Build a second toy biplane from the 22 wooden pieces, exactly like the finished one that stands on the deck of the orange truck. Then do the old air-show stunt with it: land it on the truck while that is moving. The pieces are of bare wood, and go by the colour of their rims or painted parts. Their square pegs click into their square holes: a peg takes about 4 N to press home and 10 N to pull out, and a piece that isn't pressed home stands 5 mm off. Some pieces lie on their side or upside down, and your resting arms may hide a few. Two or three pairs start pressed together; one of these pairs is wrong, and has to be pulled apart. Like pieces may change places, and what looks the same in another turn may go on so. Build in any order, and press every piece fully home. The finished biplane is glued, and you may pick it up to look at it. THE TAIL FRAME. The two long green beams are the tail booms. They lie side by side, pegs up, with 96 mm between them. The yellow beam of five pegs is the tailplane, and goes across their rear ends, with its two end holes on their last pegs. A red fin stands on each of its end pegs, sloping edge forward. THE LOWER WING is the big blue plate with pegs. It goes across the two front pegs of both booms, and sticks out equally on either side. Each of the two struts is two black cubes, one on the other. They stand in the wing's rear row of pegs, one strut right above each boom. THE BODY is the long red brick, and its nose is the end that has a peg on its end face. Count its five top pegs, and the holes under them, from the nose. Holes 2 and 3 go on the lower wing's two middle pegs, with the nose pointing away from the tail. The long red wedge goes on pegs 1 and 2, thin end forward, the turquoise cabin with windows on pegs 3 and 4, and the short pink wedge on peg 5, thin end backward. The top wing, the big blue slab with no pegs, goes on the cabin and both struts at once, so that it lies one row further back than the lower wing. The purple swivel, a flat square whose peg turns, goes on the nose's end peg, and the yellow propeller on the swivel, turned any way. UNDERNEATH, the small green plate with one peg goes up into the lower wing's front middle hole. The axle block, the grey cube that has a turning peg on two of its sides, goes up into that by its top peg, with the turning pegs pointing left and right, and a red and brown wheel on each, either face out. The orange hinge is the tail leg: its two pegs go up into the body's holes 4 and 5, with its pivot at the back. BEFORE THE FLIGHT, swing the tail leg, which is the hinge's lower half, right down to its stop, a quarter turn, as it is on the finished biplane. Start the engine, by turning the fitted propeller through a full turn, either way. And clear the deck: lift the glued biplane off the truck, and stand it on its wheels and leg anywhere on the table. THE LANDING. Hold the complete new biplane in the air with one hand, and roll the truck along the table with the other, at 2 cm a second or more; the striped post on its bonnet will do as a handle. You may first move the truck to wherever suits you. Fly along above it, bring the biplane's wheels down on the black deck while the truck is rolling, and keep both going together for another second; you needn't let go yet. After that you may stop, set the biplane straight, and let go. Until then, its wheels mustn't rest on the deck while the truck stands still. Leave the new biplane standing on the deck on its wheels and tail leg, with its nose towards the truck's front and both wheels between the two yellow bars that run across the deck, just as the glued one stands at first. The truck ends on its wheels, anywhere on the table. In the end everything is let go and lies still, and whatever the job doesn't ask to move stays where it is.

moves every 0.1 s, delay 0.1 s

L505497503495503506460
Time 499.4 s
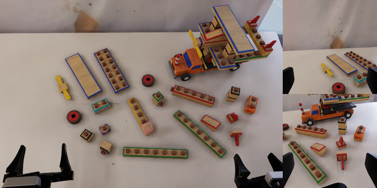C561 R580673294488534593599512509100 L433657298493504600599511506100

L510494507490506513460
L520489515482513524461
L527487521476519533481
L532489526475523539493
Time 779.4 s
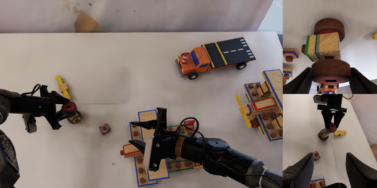C561 R493657305419544539510445583044 L437692340558576529457498590051

L501505499
L501505499
L501505499
L501504499
L501504498
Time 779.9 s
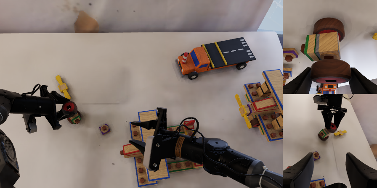C561 R493657305419544539510445583044 L438692340558576530457498590051

L500504498
L500498499
L500491500500500500490
L505483495497502500490
L509476490495503500490
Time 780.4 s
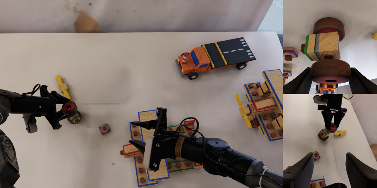C561 R493657305419544539510445583044 L438692340558576529456499590051

L509477491496504500490
L507481495498503500490
L501488500501501500490
L497491503503500501490
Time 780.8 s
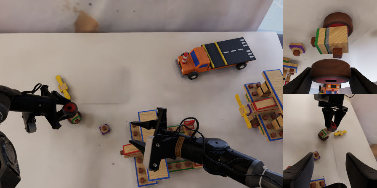C561 R493657305419544539510445583044 L439689338558578525458503591051

L497492503504500501490
L497493504504500501490
L498493503503500500490
L499492502
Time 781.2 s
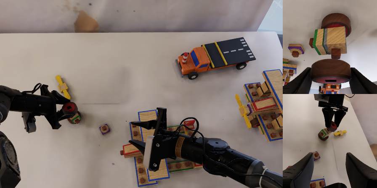C561 R493657305419544539510445583044 L439689338557578525458501591051

L499492502
L500492501
L500492501
L500493501
L500494501
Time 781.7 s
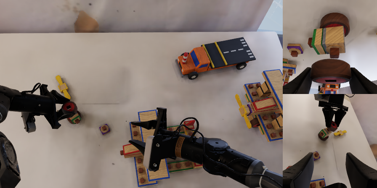C561 R493657305419544539510445583044 L438689339557578526457501590051

L501495501
L501496501
L500497501
hold
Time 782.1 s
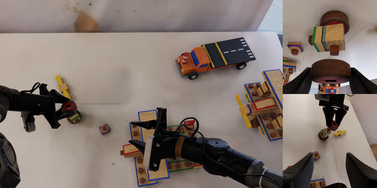C561 R493657305419544539510445583044 L439688339558577527458500591051

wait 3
L499505500
L499510500501498501490
L499510500
L498511500
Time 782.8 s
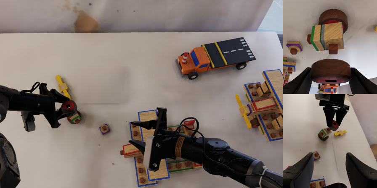C561 R493657305419544539510445583044 L439688339558577528457499590051

L498509500
L499508500
L498509499
L498511499
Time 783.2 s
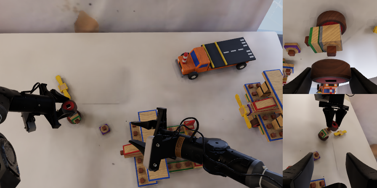C561 R493657305419544539510445583044 L438688340557577529457498590051

L498511499
L498511499
L499510498
L499509498
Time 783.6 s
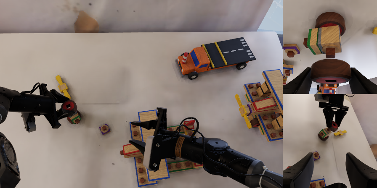C561 R493657305419544539510445583044 L438689340557577529457498590051

L499509498
L499508498
L499508498
L499506499
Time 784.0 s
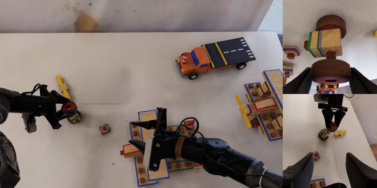C561 R493657305419544539510445583044 L438691340557577529456499590051

L500504500
L500503500
L501503501
L501504501
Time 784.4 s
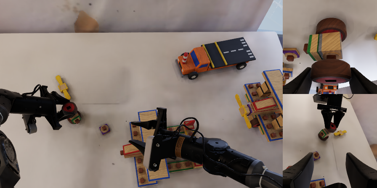C561 R493657305419544539510445583044 L438692339557577529456499590051

L501505501
L501505501
L501504500
L501503500
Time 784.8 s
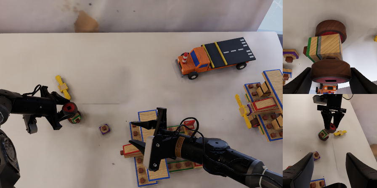C561 R493657305419544539510445583044 L438693340557577529456499590051

L502502500
L502501500
L502501500
hold
L499508497499497501490
L496515494498495502490
L494522490496496503490
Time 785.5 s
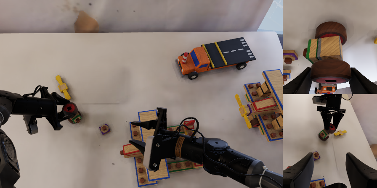C561 R493657305419544539510445583044 L438694340556577530454499589051

L494528486493499505490
L495524486494501504490
L495523487494501504490
L496513493497500503490
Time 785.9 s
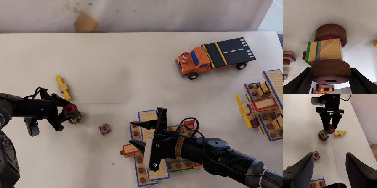C561 R493657305419544539510445583044 L437695340555577532452499588051

L498505498499500501490
L499500501500499500490
L501497501500499499490
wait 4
R500507500494505498534 L499496500504507505490
R500513499488510498534 L497492500508514510490
R502523498478521497520 L493488500514528519490
R503530496471529497500 L490485500519540527490
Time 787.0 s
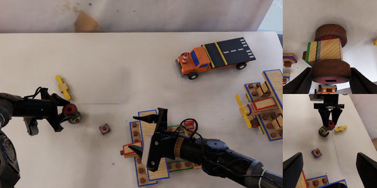C561 R493659305423548541515451586076 L437694339554578531458493591051

R508532494469538499500 L488483501521547530490
R513530493470542500500 L488484500520549531490
R518524491476546503500 L486485500518551531490
R522520489480549503500 L484486500516551531490
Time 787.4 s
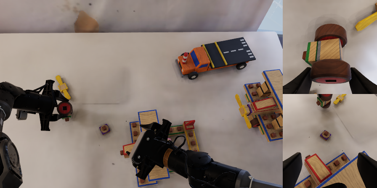C561 R495668303442565550549479585077 L433692339541588525511468594051

R527513486485549506500 L480486501514552531490
R531508484489549507500 L478485502512552531490
R532504484494546508500 L477486504509553531490
R532502486498544508500 L476486506507553531490
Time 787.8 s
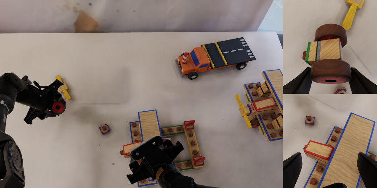C561 R502671298468571562586495550077 L426689340524595519569469566051

R524506495500531506500 L474486507504554531490
R515510505501519503500 L473488508502553531490
R508508506501509501500 L472490509498553531490
R505505505501504499500 L471491510496553531490
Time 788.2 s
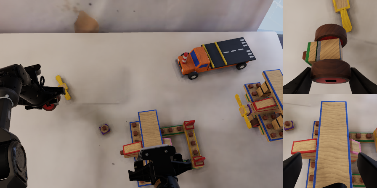C561 R508673296484571569598503519077 L418686342503599515599495513051

R504502504 L471492512492552531490
R504501503 L471492513490552531490
R504501503 L471492515487551530490
R504500503 L472493516484551530490
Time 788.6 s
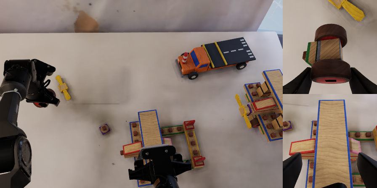C561 R508674296485571569598503518077 L409686346480597511586523455051

R503500502 L473493518481549530490
R503501502 L474494519479549530490
R502501501 L476496520476547529490
L477497521474546529490
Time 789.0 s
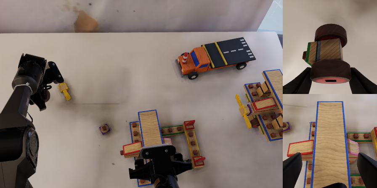C561 R508674297486570570598502517077 L401686352458590509540527412051

L481505520474540526490
L484513518476535524490
L489517512484523516490
L493517508492513510490
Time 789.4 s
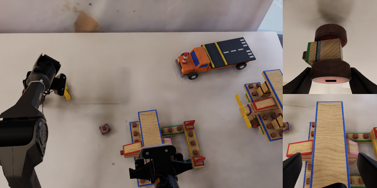C561 R509674297487570570599502517077 L396691357441580507493504400051

L496509505497506505490
L498502504499503503490
L498498502
L498498502
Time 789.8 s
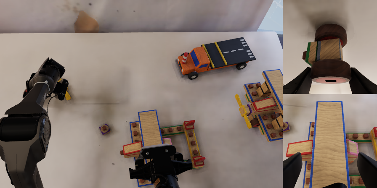C561 R509674297487570570599501517077 L395695358438578508485499401051

L498498502
L498498502
L498498502
L498498501
L499498501
L500498501
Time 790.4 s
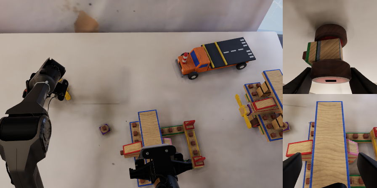C561 R509674297487570570599501517077 L395695358437577508485498401051

L500498501
L500498501
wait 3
L500499500501500500516
L500499500501500500516
L500499500500500500513
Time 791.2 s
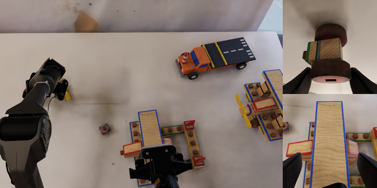C561 R509674297487570570599501517077 L395695358437577509484498401059

hold
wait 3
L508490499
L516480497500501500500
L521470491500515500500
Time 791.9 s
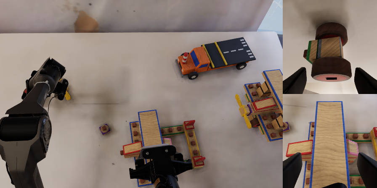C561 R509674297487570570599501517077 L396693359437577509484499401066

L522464486499529499500
L518474481498537500500
L516485482499540502500
L507501490499529502500
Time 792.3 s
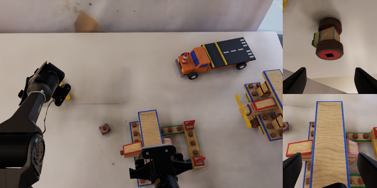C561 R509674297487570570599501517077 L403681354443577528455499411066

L497511498499518502500
L494511501499508501500
L496507500499504500500
L497505498
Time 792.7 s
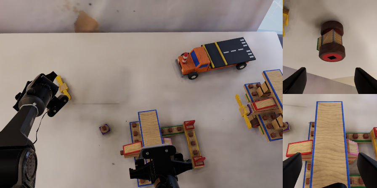C561 R509674297487570570599501517077 L404682354449576539438499422066

L497505497
L498505497
L498505497
L498504498
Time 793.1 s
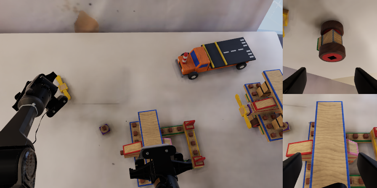C561 R509674297487570570599501517077 L404683354449576540437498422066

L499503498
L500502499
L500502500
hold
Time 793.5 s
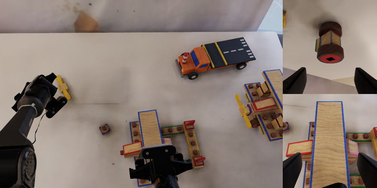C561 R509674297487570570599501517077 L404683353449577539437498422066

hold
R498507509 L494510504
R497514519501500500500 L488519509
R495519524 L484523512
R494520524 L483523514
R493517519 L486516514
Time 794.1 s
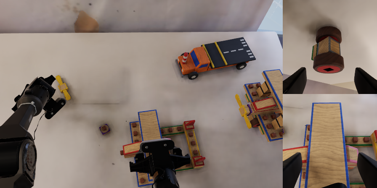C561 R509678303489569571599500516077 L400690354450578538437497422066

R494514515 L489511514
R495509510 L492504511
R496506506 L494501509
R496503503 L496498507
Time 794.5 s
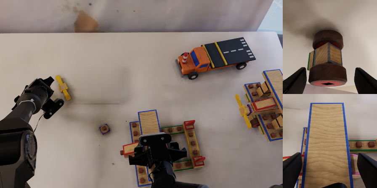C561 R508683308488569571599500516077 L397695357450578538437497423066

R497502501 L498497506
R497501500 L498496505
R497501500 L498495505
R497501500 L499495505
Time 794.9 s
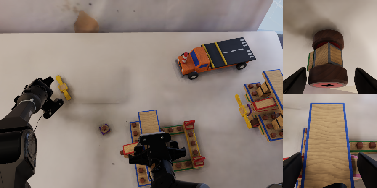C561 R508683309488569571599500516077 L397696357450578538437497423066

R497500500 L499496505
R498500500 L499497503
L499498502
hold
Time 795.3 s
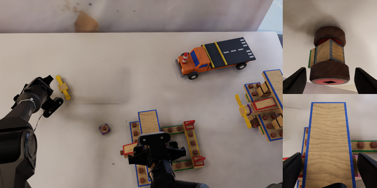C561 R507683309487569571599501517077 L396695358450577539437498422066

hold
hold
hold
L500500499500500500460
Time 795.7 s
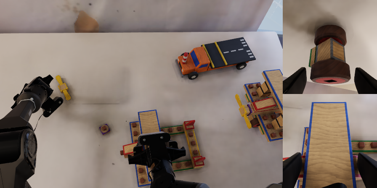C561 R507683309487570571599501517077 L396695359450577539437498422066

L500500499500500500460
L500500500500500500460
L500500500500500500460
L500500499500500500460
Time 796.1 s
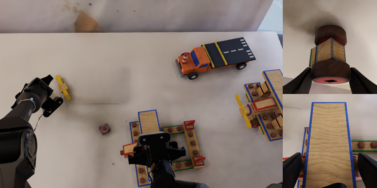C561 R507683309487570571599501517077 L396695359450577539437498422051

hold
L502487502
L504474504501500501490
L522463519504502501490
L539456531506502501490
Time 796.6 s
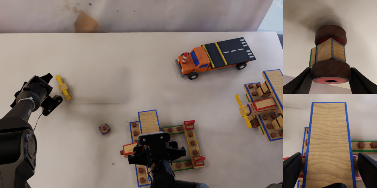C561 R507683309487570571599501517077 L396692360449577539437498422051

L559462538506504500490
L569471538505504499490
L574488531501504498490
L576499525499504498490
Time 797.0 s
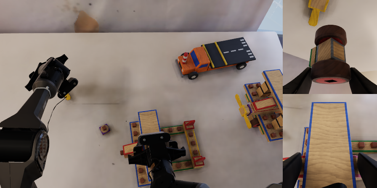C561 R507683309487570571599501517077 L414679373451573548433503426051

L578509516496503498490
L579516511495503498490
L567526504494502499490
L555534499494501499490
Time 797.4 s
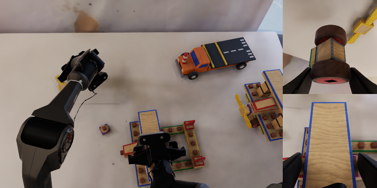C561 R507683309487570571599501517077 L440683380454575548429501430051

L533532497496500499490
L516526497
L505514498
L503505498
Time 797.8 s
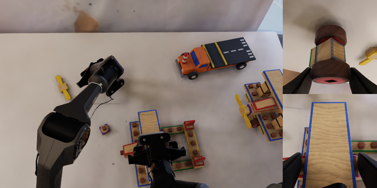C561 R507683309487570571599501517077 L450694380455577544429498430051

L503501499
L503500499
L502500499
L502500499
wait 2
